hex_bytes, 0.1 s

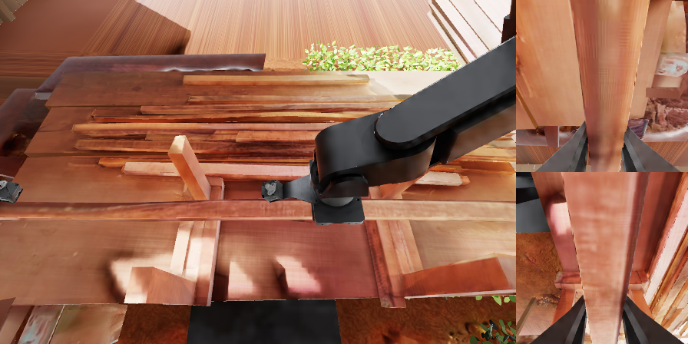R 127 386 151, 18 98 3, 2 -4 100, 33. L -478 396 151, -9 100 1, -1 1 -100, 29. Base. Camera 618, 0 86 50, 100 0 0

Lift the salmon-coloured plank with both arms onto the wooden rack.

82B7E88E080D80A803FFF80E8078D57FA7F980AFFC800800800
